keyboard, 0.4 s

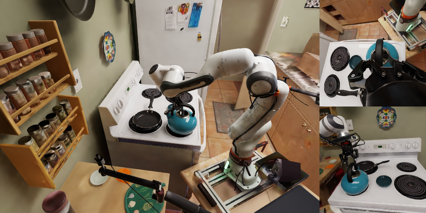R 140 656 934, 51 84 20, -6 26 -96, 58. Camera 847, 0 58 82, 100 0 0

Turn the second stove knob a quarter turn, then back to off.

> a2 r5 s1 k1 q1 j2 x1
